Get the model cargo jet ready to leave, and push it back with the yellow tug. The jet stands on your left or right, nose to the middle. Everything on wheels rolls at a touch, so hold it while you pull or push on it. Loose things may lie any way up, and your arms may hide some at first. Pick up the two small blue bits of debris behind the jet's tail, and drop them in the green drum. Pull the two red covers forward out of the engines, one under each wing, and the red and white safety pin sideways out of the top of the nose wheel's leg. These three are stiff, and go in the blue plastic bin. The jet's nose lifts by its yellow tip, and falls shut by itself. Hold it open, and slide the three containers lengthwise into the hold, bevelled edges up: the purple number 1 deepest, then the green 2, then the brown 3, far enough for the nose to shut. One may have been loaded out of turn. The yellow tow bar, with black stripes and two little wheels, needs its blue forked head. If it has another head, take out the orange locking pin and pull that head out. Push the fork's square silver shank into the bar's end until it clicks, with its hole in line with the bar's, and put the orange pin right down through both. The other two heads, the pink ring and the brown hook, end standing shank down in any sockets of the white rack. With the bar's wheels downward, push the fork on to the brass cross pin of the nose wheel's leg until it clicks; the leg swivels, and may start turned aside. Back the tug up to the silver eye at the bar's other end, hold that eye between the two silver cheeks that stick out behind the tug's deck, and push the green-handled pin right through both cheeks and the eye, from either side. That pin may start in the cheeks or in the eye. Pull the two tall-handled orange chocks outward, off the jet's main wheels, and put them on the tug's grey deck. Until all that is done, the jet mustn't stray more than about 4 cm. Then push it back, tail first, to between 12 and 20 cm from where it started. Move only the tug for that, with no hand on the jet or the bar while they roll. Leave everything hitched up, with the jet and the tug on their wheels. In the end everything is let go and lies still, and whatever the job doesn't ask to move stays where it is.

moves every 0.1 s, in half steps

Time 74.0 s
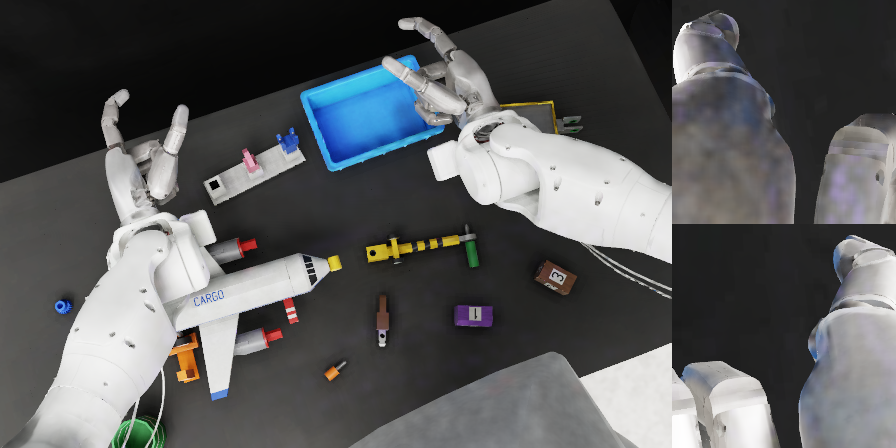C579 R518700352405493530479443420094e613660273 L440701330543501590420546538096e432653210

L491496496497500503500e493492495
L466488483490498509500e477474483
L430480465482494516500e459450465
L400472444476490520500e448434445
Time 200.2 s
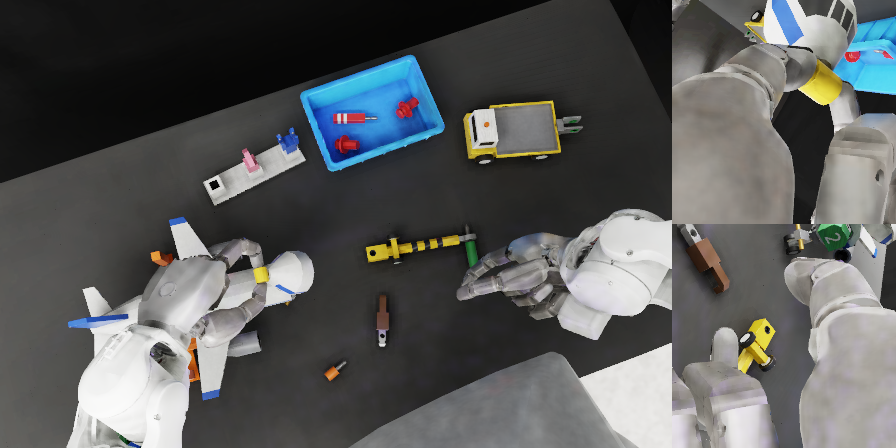C579 R545715274419538456470408475044e644630261 L475703275561577519469500595015e441675160

R525520524470540494500e503500497
R527522523468542493500e503500497
R530526522466544492500e503500497
R533526521466546492500e503500497
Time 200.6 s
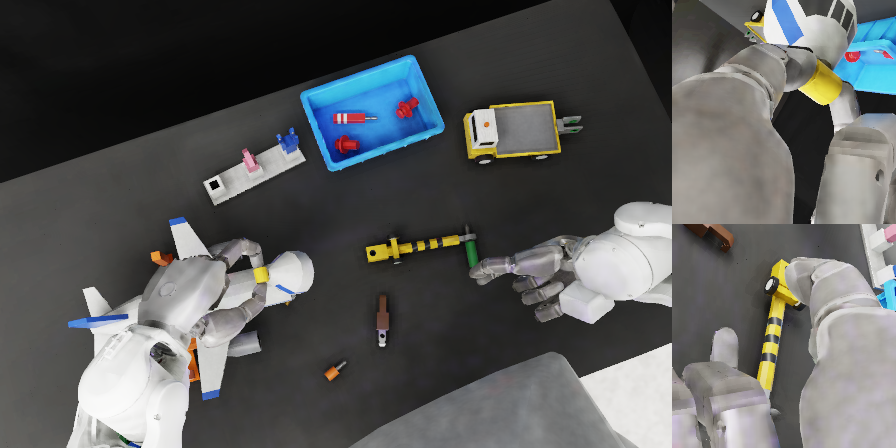C579 R551720279409534476463408510045e644630260 L475703275561577519469500595015e441675160

R535526519465546491500e504498495
R537526520465546489500e504500495
R539528515465548489500e504498495
R541528511463548490500e504498495
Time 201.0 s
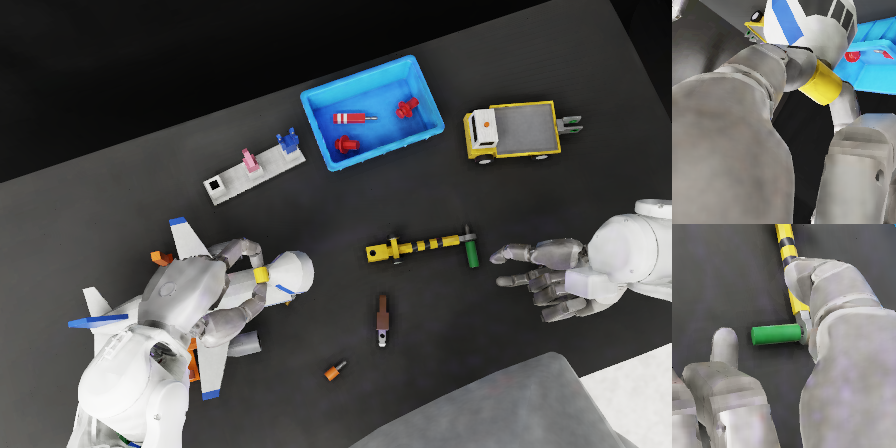C579 R559726282407537500468419549045e645629259 L475703275561577519469500595015e441675160

R541526511465546491500e504498495
R541526507465546491500e504498495
R540522508464546493500e504500495
R540520504464544493500e504500495
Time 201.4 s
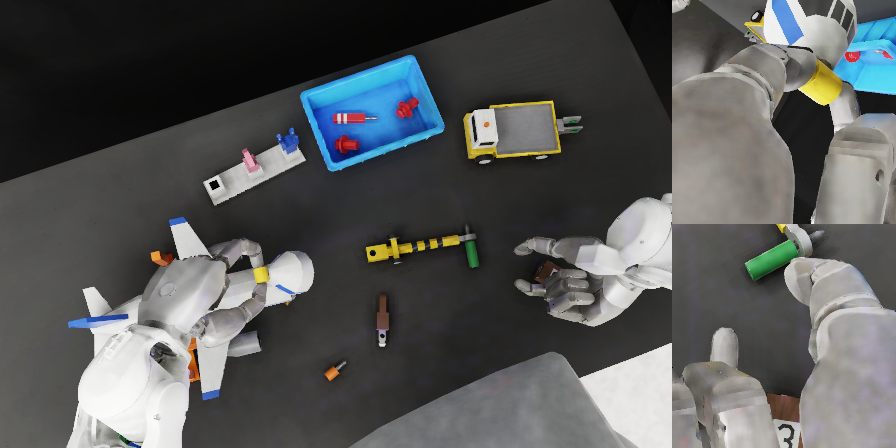C579 R568731284414546521487439578045e646629258 L475703275561577519469500595015e441675160

R537518501464544493500e503498497
R532516501466542494500e502498496
R532514501467540495500e504500495
R531512498468538497500e504500495
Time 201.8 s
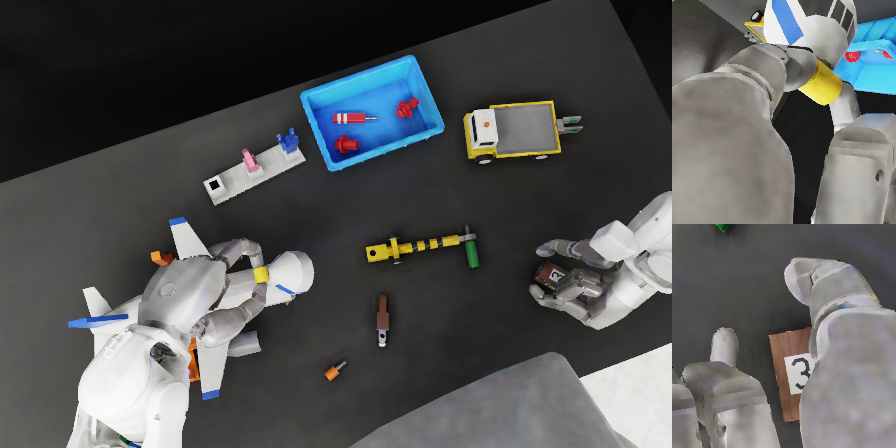C579 R576734284425556534513462592045e647629257 L475703275561577519469500595015e441675160

R527510498470538498500e502500496
R522508501472534499500e502500496
R521506502474532500500e502500496
R518504499474530500500e502500496
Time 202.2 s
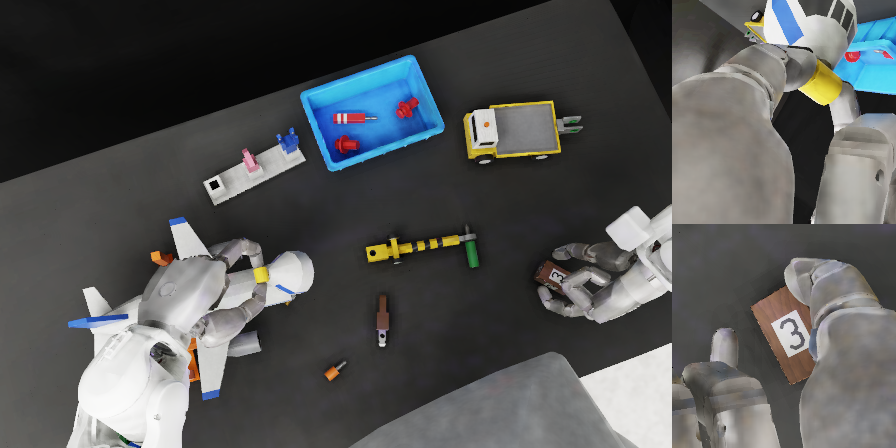C579 R580735284435564540538482591045e647629256 L475703275561577519469500595015e441675160

R517502501478526501500e502500496
R515502500481524503500e502500496
R510500502484520502500e501500498
R508500501487516501500e501500498
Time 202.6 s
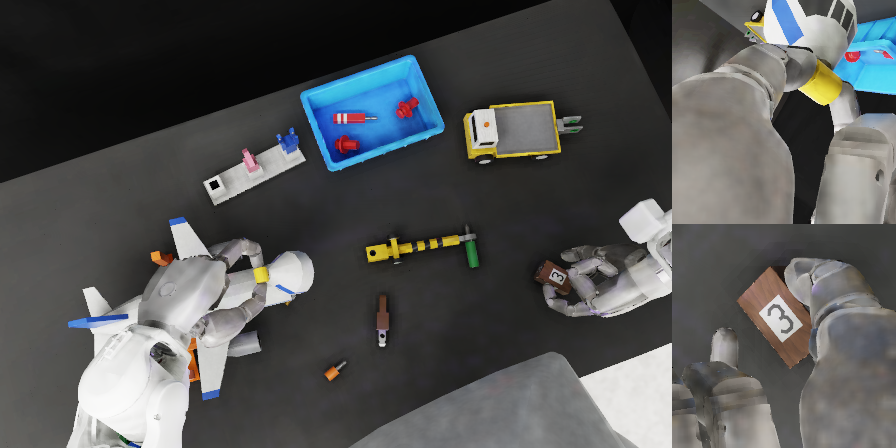C579 R583736284440569541553495585045e647629256 L475703275561577519469500595015e441675160

R508500501488514502500e501500498
R506500502493510501500e500500500
Re500500500
Re500500500
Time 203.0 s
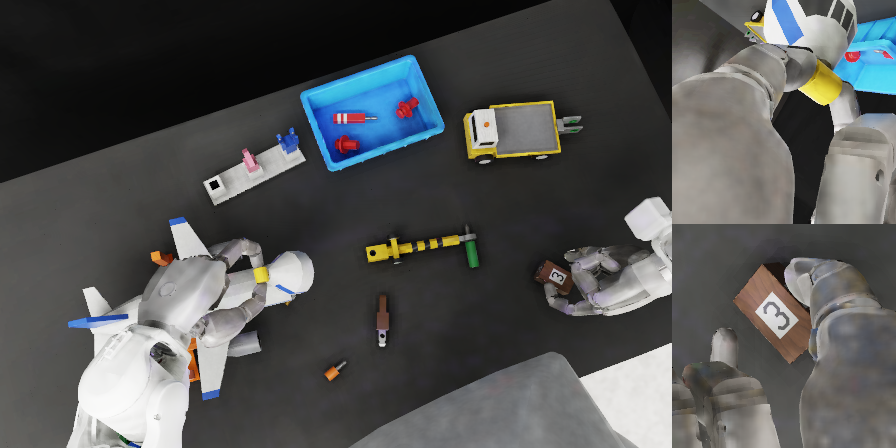C579 R584736284442570542558499582045e647629256 L475703275561577519469500595015e441675160

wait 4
R503508499
R503512497
R502512496
R503512499
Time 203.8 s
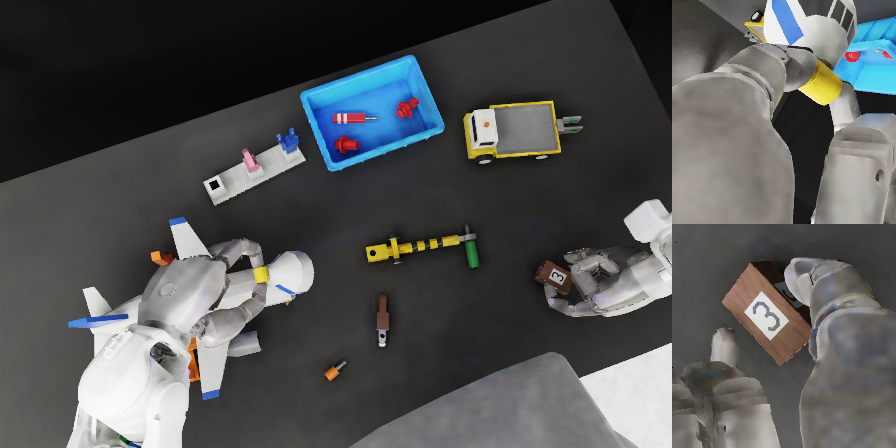C579 R584738284442570542558499581045e646630257 L475703275561577519469500595015e441675160

R503510499
R502508496498500499500
R502508496
R501506498
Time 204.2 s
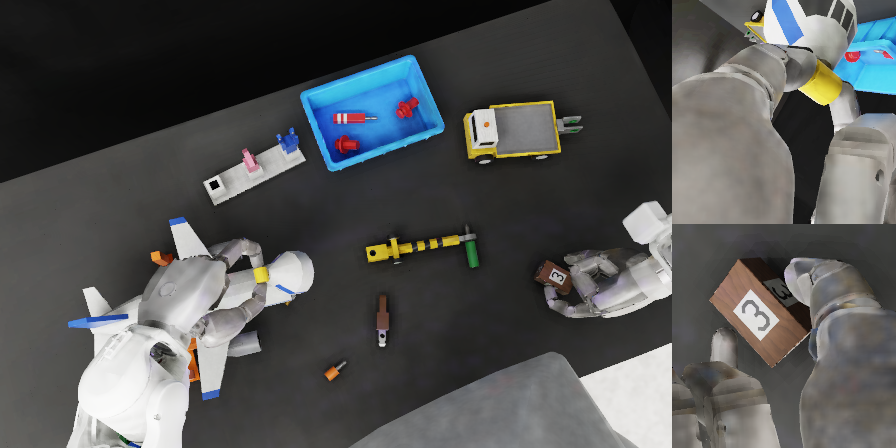C579 R585740284443571541558499581045e645630259 L475703275561577519469500595015e441675160

R500506500
R500506500
R501506498
R501506498
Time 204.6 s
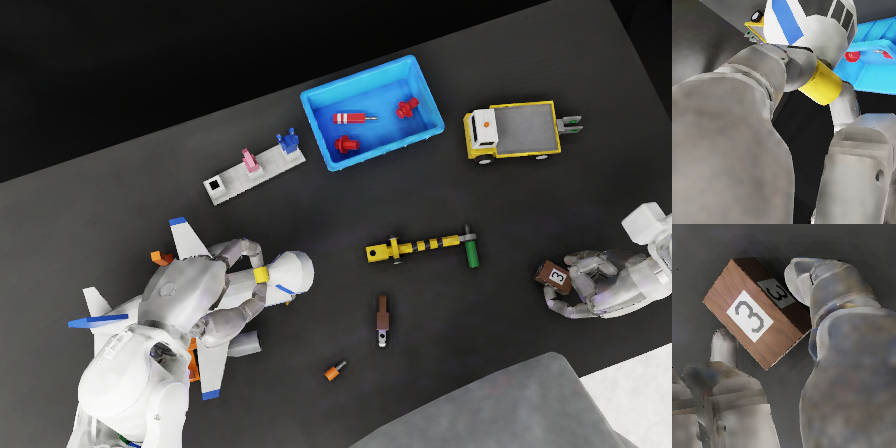C579 R585741284443571541558499581045e645630260 L475703275561577519469500595015e441675160

R501508498
R501508498
R499506497
R501506498
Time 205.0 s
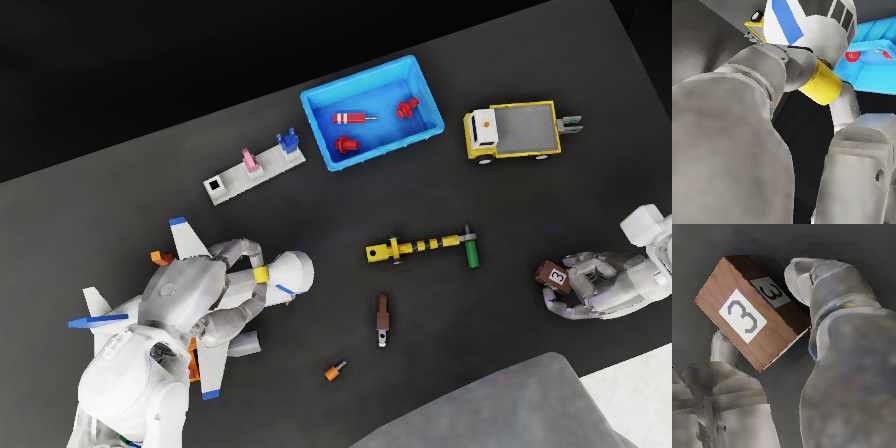C579 R585743283443571541558499581045e644631261 L475703275561577519469500595015e441675160

R501506498
R501506498
R500504500500500500460
R498500499500500500460e505506493
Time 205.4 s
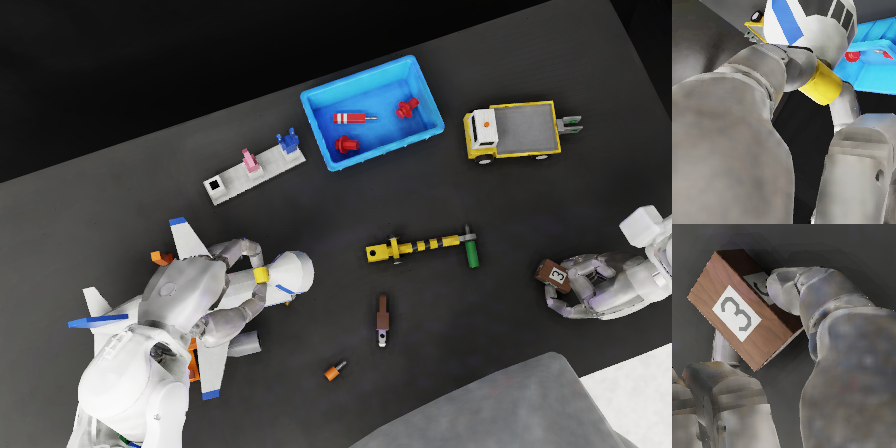C579 R585743284443571541558499581028e643632261 L475703275561577519469500595015e441675160

R498500499500500500475e506506492
R503502497498500499475
R501500498498500499475
hold
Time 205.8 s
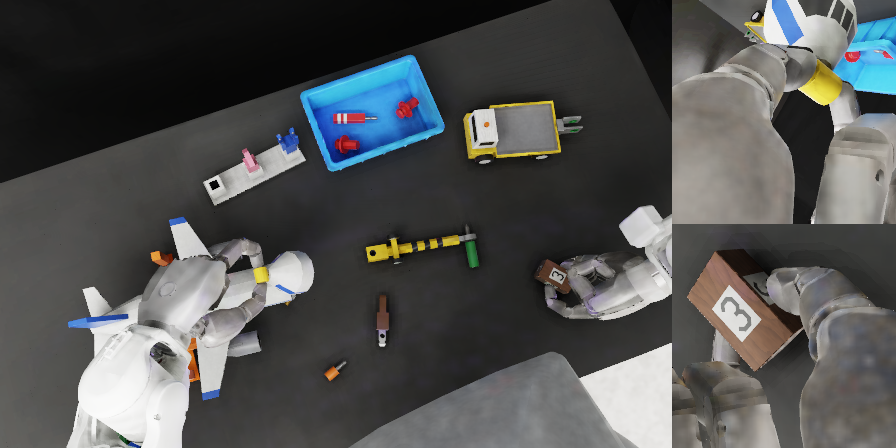C579 R586744283443571541558500581028e644632260 L475703275561577519469500595015e441675160

hold
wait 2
R500488500
R500476500
R501480503
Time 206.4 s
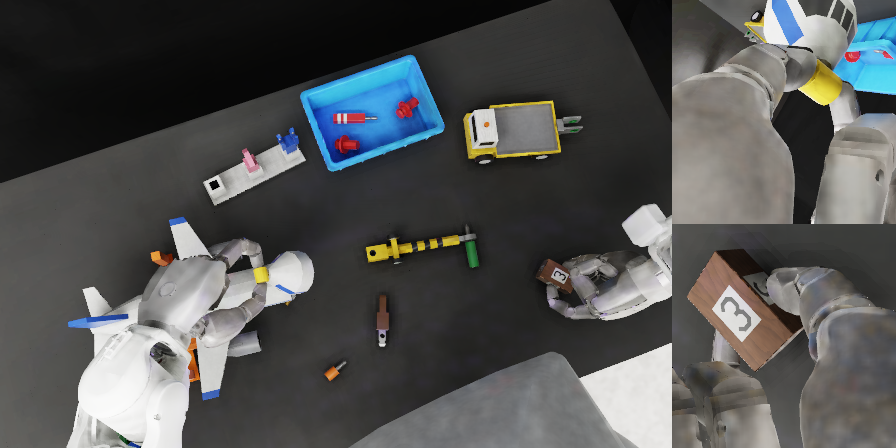C579 R585741283443571541558500581028e646631258 L475703275561577519469500595015e441675160

R501480503
R500478500
R502488501
R502496501
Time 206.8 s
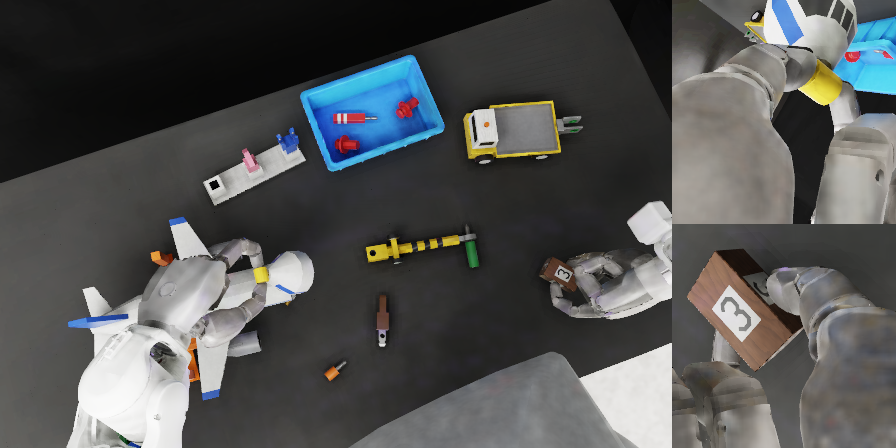C579 R586737283443571541558500581028e648630255 L475703275561577519469500595015e441675160

hold
hold
R500500500e499500502
R497502501503496499490e499502502
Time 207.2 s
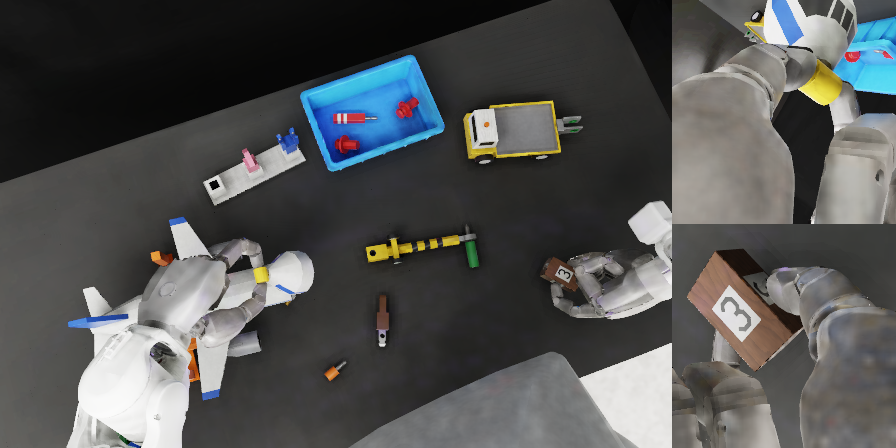C579 R586737283443571541558499582028e648630255 L475703275561577519469500595015e441675160

R497502503506492501490e499504502
R497502501507490499490e500504500
R495500507509490499490e500504500
R497502507510488498490e500506500
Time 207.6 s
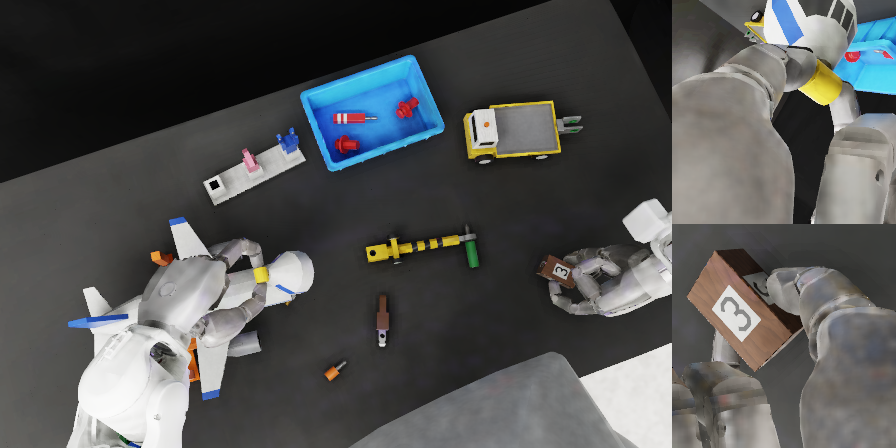C579 R585737285440569541551493586028e648631255 L475703275561577519469500595015e441675160

R494502508512484497490e501508498
R497504507515482496490e501508498
R498506510515482496490e501508498
R497504516519480497490e501510498
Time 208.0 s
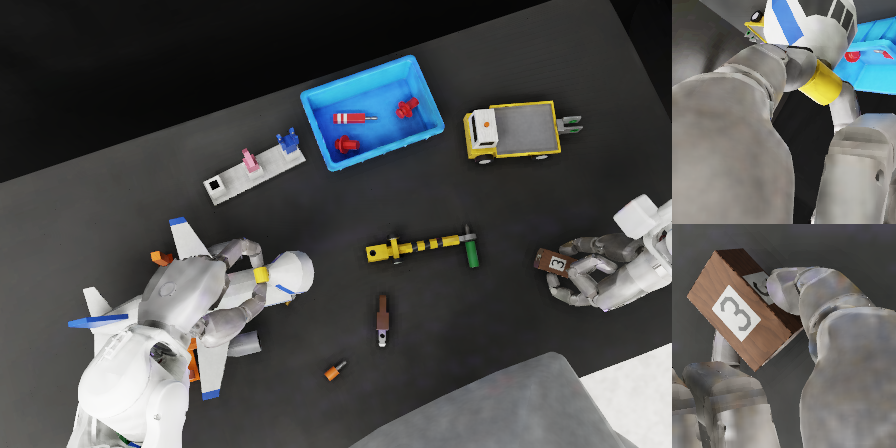C579 R584738288437566541538481590028e648633254 L475703275561577519469500595015e441675160

R500502515519480495490e502508496
R500502520522480494490e502508496
R502502525523478492490e502510494
R505500528524478491490e502512494
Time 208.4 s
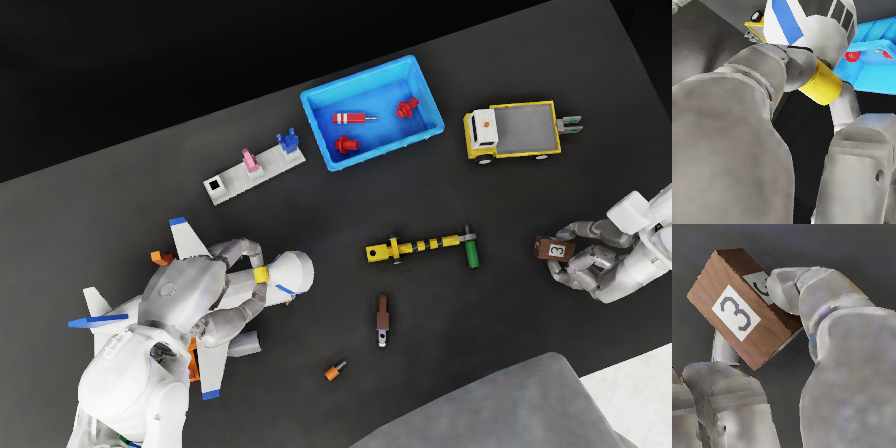C579 R584737294433562541521463590028e648635253 L475703275561577519469500595015e441675160

R507500529525478491490e503510493
R510500533526478490490e503510493
R515498537527480488490e504510491
R518494540530480487490e504508491
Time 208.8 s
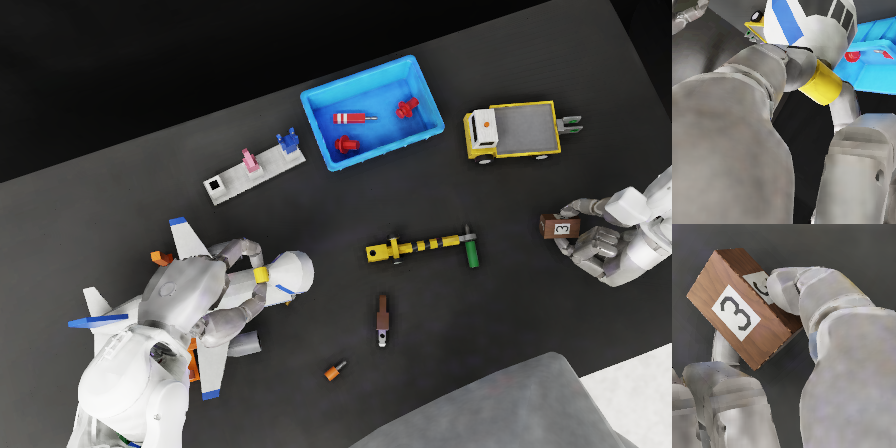C579 R586736303431558543502442581028e649637252 L475703275561577519469500595015e441675160

R520492544530480487490e505506489
R525486548530482485490e505506489
R528484547529482484490e506506487
R531482550529484482490e505506489
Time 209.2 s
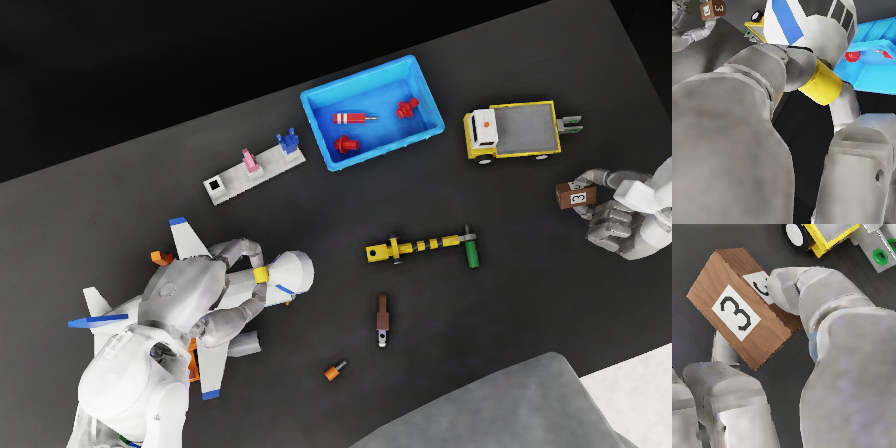C579 R592732315432556548483425564028e650638249 L475703275561577519469500595015e441675160

R532480551530486480490e505504489
R537476551530484480490e505502489
R540472550528486480490e506502487
R540468550527488479490e506502487
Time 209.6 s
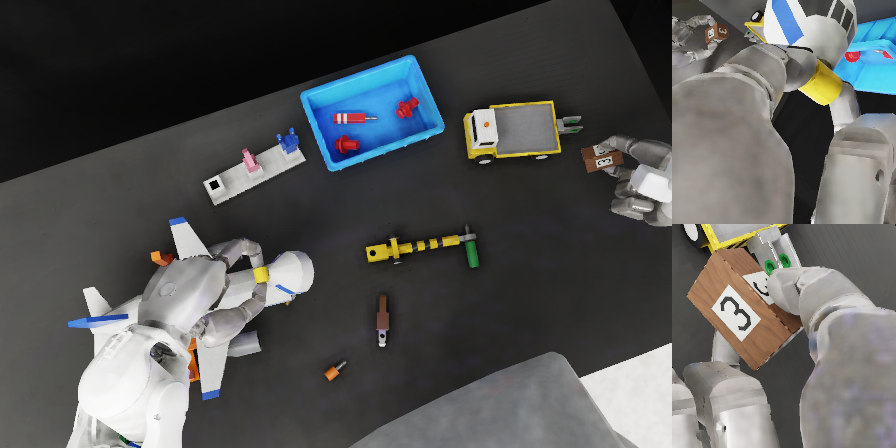C579 R600725328435554553465416541028e651638247 L475703275561577519469500595015e441675160

R541466546527488477490e505500489
R541464546527490477490e505498489
R542462544525490478490e505498489
R541458542523490477490e505496489
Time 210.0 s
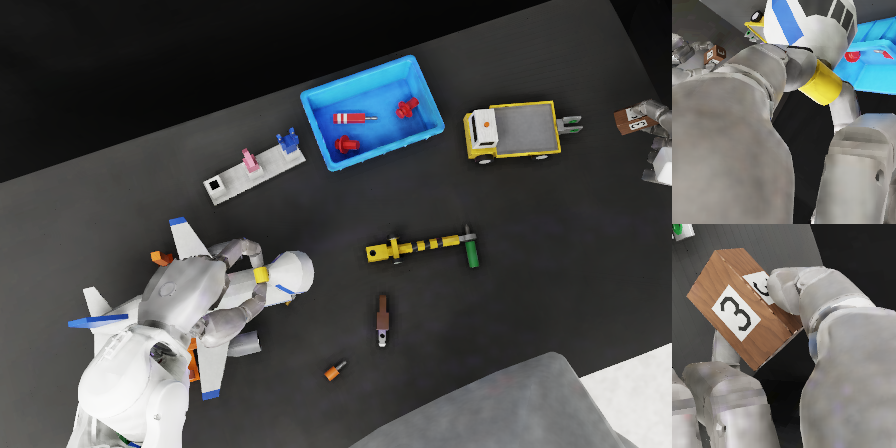C579 R609715339440553560447418520028e652638245 L475703275561577519469500595015e441675160

R539460536522492479490e504496491
R536460533521494481490e504496491
R533462529518494479490e503496493
R530464526517494481490e502496494
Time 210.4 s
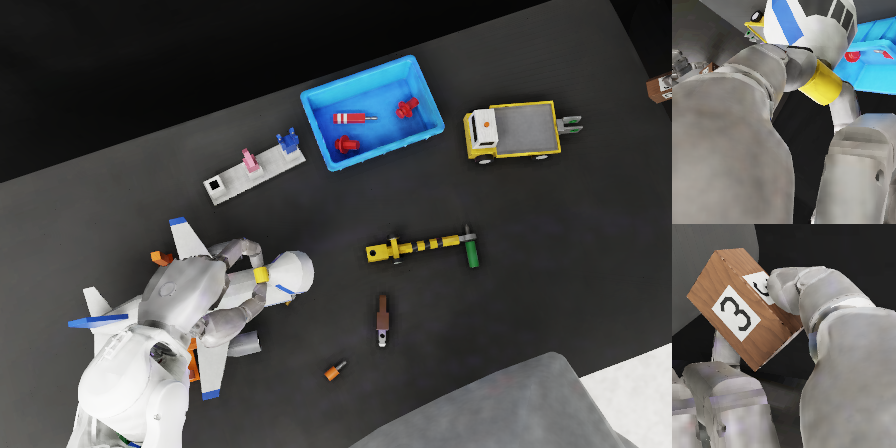C579 R617705347445552565434425504028e653637243 L475703275561577519469500595015e441675160

R527466523515494485490e503496493
R523472518511496485490e502498494
R520476515510498487490e502498496
R517478512508498491490e502496496
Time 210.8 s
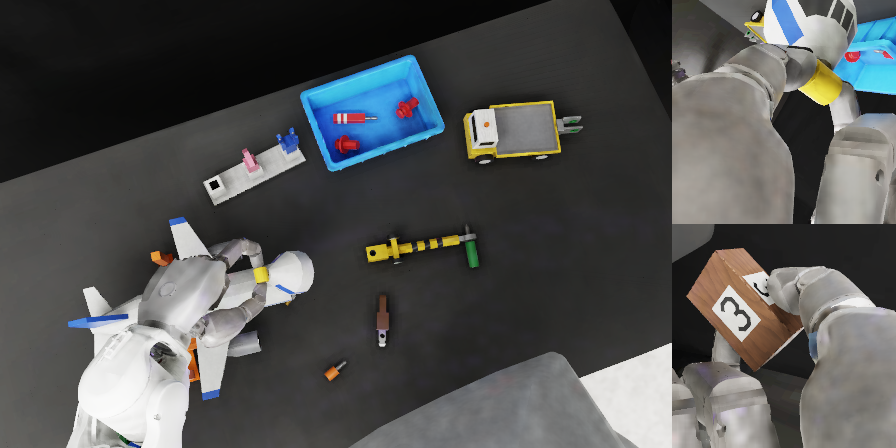C579 R621699351448551569427432495028e654636242 L475703275561577519469500595015e441675160

R510488507505498493490e502498496
R505494504e501500498
Re500500500
hold
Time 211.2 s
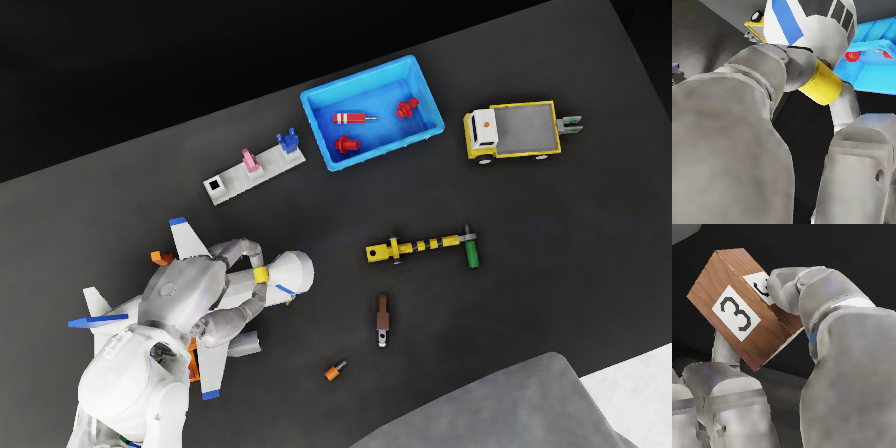C579 R622697352449551569425434493028e654636242 L475703275561577519469500595015e441675160

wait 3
R501504498501498498490e500502500
R506508502505496493490e500504500
R510512507509492489490e499506502
R511514509511488485490e497508501
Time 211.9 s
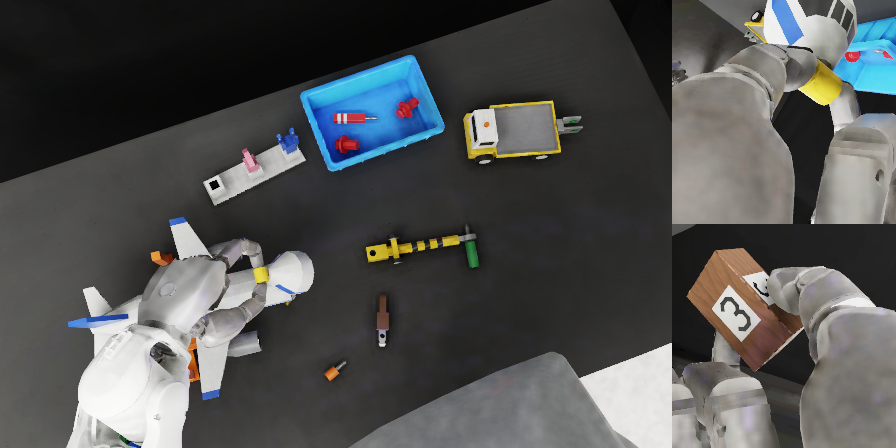C579 R624699352449551569421440487028e653637242 L475703275561577519469500595015e441675160

R509520510512486481490e497512503
R504524511517480477490e496514505
R499526508519474476490e496514505
R491530505519470476490e495514507
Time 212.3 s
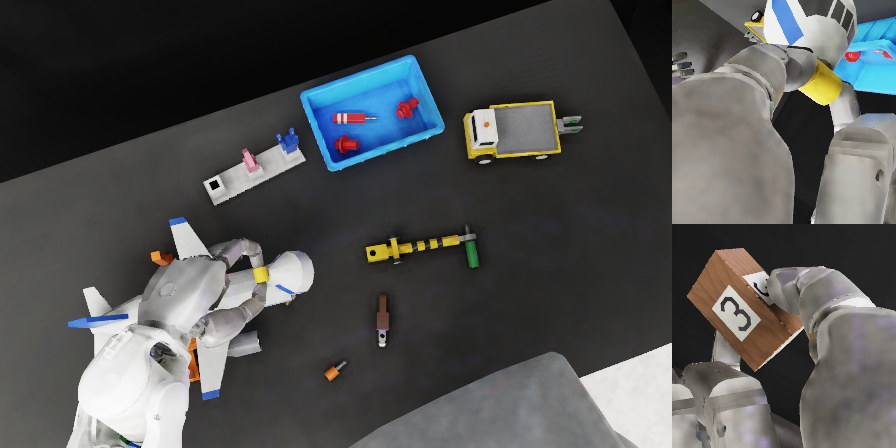C579 R625706354447552567416457466028e653640243 L475703275561577519469500595015e441675160

R481536498518464473490e492516508
R469538491518458473490e492516508
R459542484517454477490e492516509
R450546474514452478490e490514513
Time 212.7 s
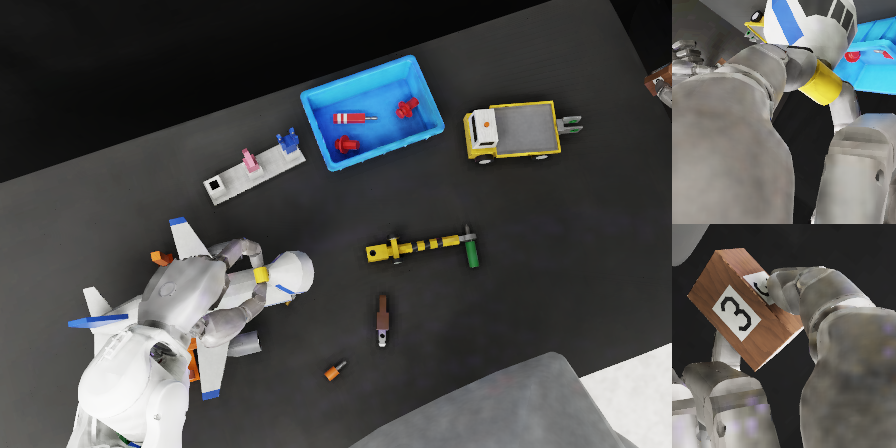C579 R617716350437556554427480435028e651643245 L475703275561577519469500595015e441675160

R445546465511450479490e490512513
R445548457511446481490e490512513
R446548448507446483490e489512515
R450546444504450486490e489508515
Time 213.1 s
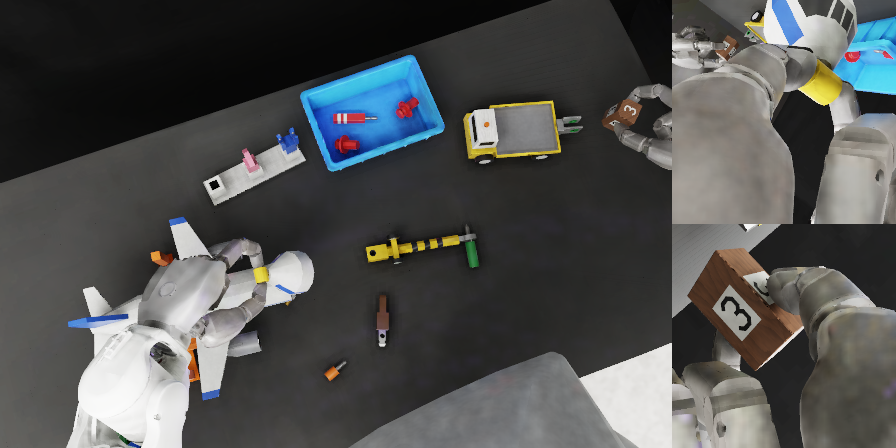C579 R606727339428563529457493410028e649646248 L475703275561577519469500595015e441675160

R458544441503452488490e489506515
R465536444500456489490e492506514
R475530448499462491490e493504510
R482526455498470495490e493504510
